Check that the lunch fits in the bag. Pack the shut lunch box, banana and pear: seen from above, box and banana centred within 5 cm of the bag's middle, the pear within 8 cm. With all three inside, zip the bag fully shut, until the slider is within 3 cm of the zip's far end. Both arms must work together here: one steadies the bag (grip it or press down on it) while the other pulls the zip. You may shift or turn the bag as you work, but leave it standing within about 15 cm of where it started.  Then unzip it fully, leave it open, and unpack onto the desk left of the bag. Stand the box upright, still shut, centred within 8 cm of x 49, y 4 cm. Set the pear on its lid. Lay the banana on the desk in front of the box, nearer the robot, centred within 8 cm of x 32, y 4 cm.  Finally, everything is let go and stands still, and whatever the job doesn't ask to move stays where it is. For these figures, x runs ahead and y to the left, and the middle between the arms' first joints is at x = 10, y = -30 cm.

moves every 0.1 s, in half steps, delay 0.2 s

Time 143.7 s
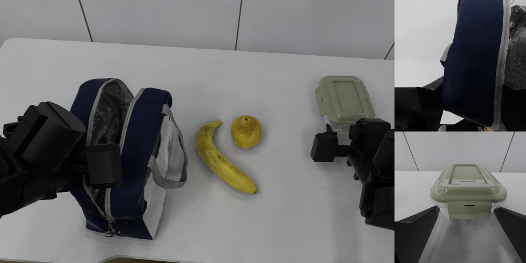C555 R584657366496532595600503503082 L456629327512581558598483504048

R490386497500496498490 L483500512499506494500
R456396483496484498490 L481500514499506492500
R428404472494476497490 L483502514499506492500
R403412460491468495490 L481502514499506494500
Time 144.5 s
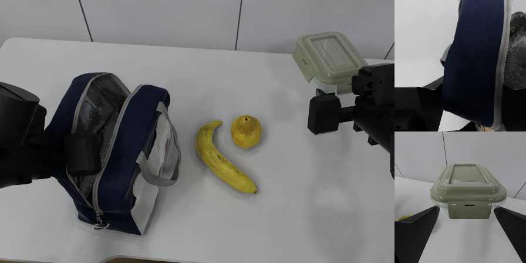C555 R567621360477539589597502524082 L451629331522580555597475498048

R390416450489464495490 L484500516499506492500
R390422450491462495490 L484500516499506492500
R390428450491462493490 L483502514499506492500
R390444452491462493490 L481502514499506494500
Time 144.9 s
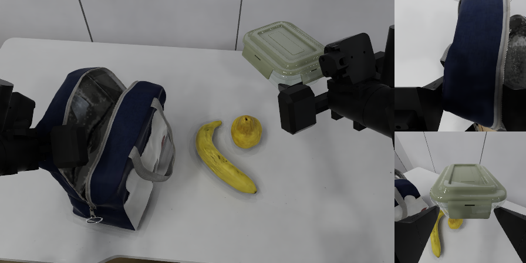C555 R541603350455548575586502550082 L447629335530579554595468495048

R392456452491462493490 L483502514499506494500
R394464451491462493490 L485502514499504494500
R394464451493462493490 L489500511499504494500
R409468458493468495490 L493498507
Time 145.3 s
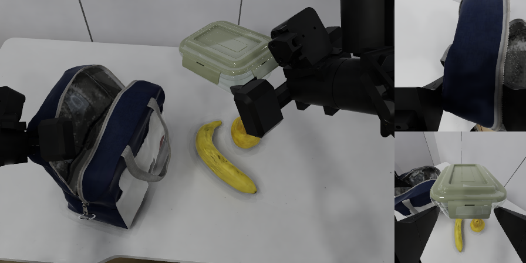C555 R522594342441554560572502569082 L444630337535578552593464492048

R422472464496472496490 L494500505
R449480477498482498490
R466486486498488498490
R485492494
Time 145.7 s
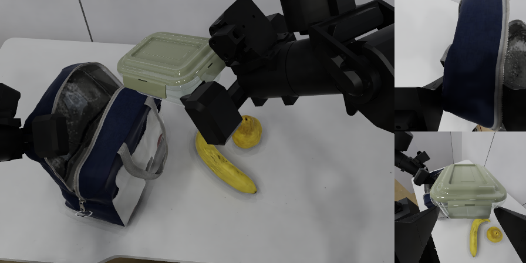C555 R502588333431560541553504584082 L442630339538577551592462490048

R494494497
R500496498
hold
R500494500
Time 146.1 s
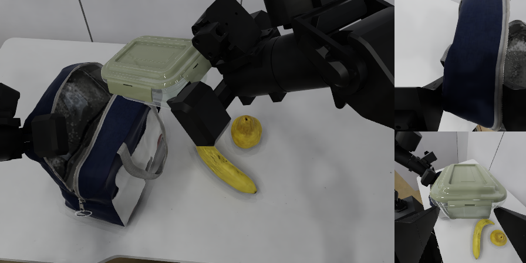C555 R498587332430561537550505586082 L442630339538577551592462490048

R500496498
R500496498
R500496498
R500494500
R500496500
R498496498
R500496498
hold
hold
R500494500
R500494500
R500496500
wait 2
R481498508502494496490
R462498516501490490490
R439500527498484484490
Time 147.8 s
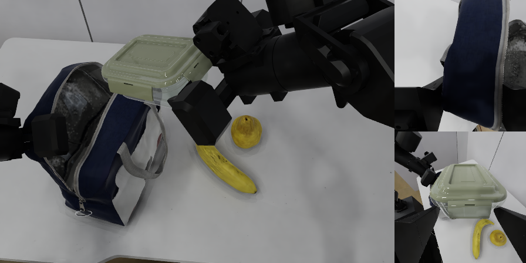C555 R498586332430561537550504586082 L442630339538577551592462490048

R427502534498482478490
R435520531499482474490
R452538523499484472490
R471562515497488472490
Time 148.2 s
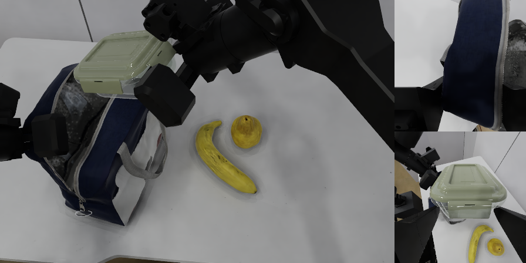C555 R486588338435570529540500592082 L442630339538577551592462490048

R483576508497492472490
R485578506497496474490
R483572506499498476490
R481566506500500480490
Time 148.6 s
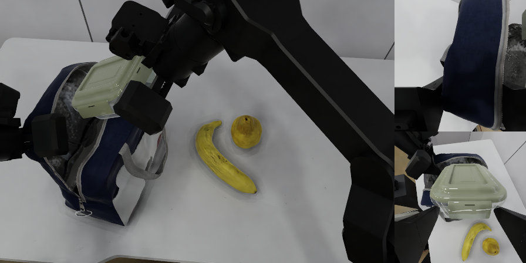C555 R480600340447582522532495595082 L442630339538577551592462490048

R478562504498500482490
R481558506496502484490
R483552506498502486490
R485548506499502488490
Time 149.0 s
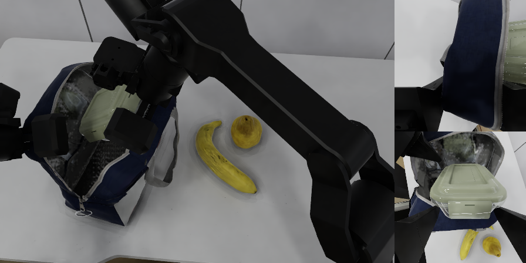C555 R476614341459589521530491595082 L442630339538577551592462490048

R485546506497502488490
R486546504497502488490
R486542504497502490490
R488536503497502492490
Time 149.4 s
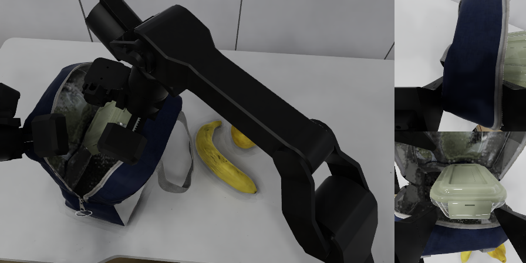C555 R473624342467592520530491595082 L442630339538577551592462490048

R490530503497502492490
R492522501
R494514501
R498504500
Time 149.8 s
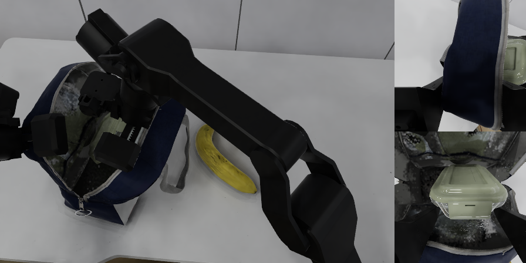C555 R471631342473595518530490595082 L441630339537577552592462491048

hold
hold
hold
hold
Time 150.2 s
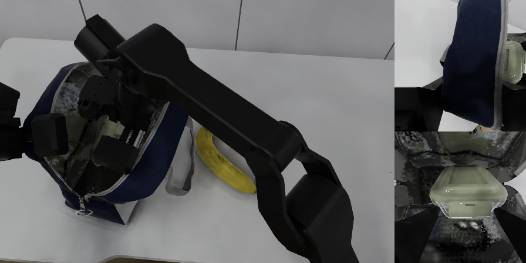C555 R471632342474595518530490595082 L442630339538577551592462490048

hold
R498502500
R496504500500500498490
R498506500
R498506500
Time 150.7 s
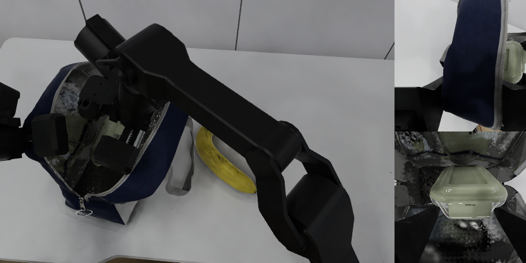C555 R470632342474595518530490595082 L442630339538577551592462490048

R498510500498502498490
R498510500
R498510502498502496490
R498508500
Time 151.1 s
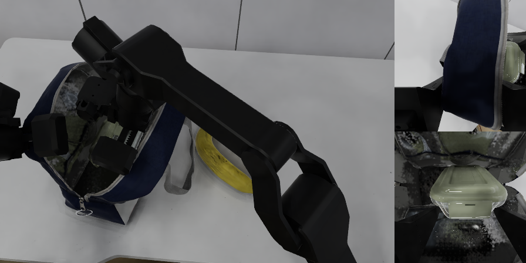C555 R470633342474595518531491595082 L442630339538577551592462490048

R498510502
R498510502502500498490
R498510502
R498510500
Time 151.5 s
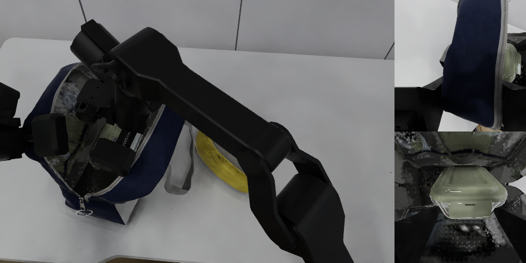C555 R469635342475595517531491595082 L442630339538577551592462490048

R498508500
R496510500
R496510500
R496512500
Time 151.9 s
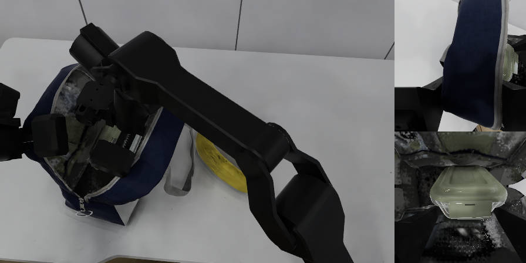C555 R469636343475595518531490595082 L442630339538577551592462490048

R496514500
R498510500
R498512498500502496490
R498512500
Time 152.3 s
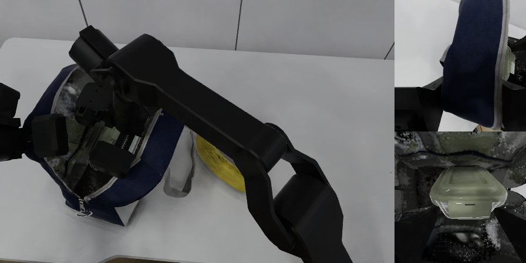C555 R468637343475595518531490595082 L442630339537577551592462490048

R494512501
R496512500
R498508500
R498510500498500496490
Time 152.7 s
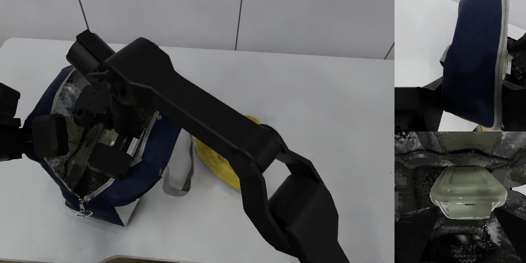C555 R468639343477595519532489594082 L442630339538577551592462490048

R496510500
R496510500
R496512500500500500490
R500500500
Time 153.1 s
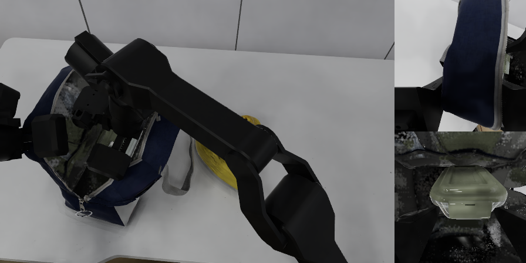C555 R467640343477596519531489594082 L442630339537577551592462490048

R500500500
hold
hold
R500504500
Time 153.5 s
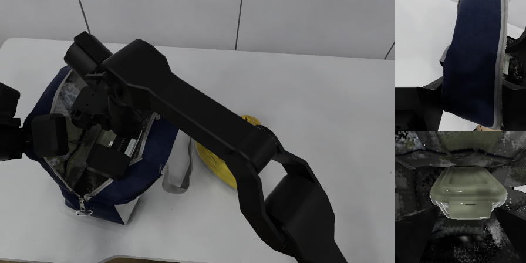C555 R467640343477595519531489594082 L442630339537577551592462490048

hold
R500502500500500500514
R500502500500500500505
R500496500
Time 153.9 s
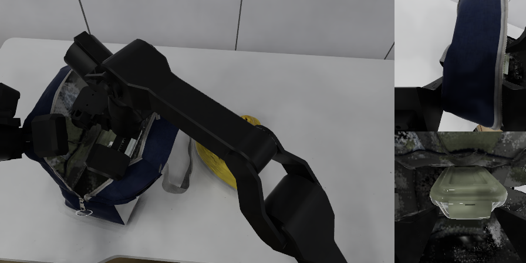C555 R467640343477595519531489594082 L442630339537577551592462490048

R500488500502500502500
R502484500504500504500
R502480500
R502468500507500505500
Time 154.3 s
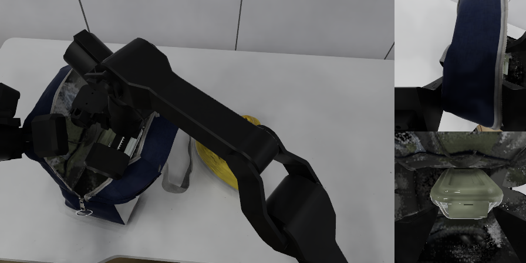C555 R467638343476595520532488594086 L442630339537577551592462490048

R502476500505500506500
R502490500
R502504498
R502504500
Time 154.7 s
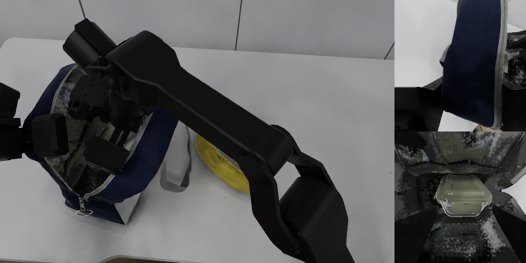C555 R466633343472593524532486594086 L442630339538577551592462490048

R502504500
hold
hold
R500506500
R500506500
R500502498
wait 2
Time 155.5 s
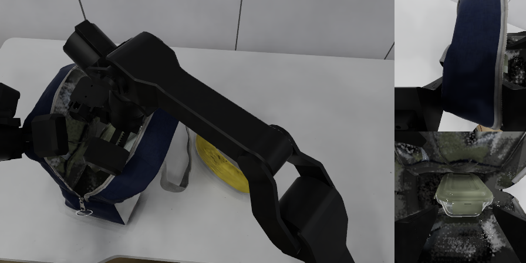C555 R466633343472593523532486594086 L442630339538577551592462490048

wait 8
R504488500
R508478499504500502500
R514458498506500503500
R518450496507500505500
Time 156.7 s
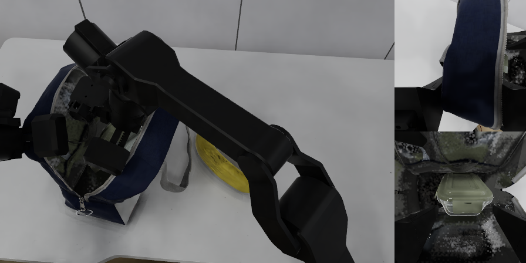C555 R467632343472593523532486594086 L442630339538577551592462490048

R521436492500500514500 L502498502500500500540
R523428489496498523500 L500500500500500500540
R527418487491498531500 L500500500500500500528
R529418485488496534500 L500500500500500500507
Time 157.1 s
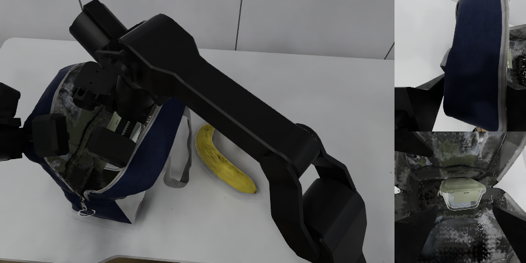C555 R471622342467591525533487593086 L442630339538577551592462490069

R540432494487504530494
R554446500490512521494
R578470512491522509488
R593484522492530503493
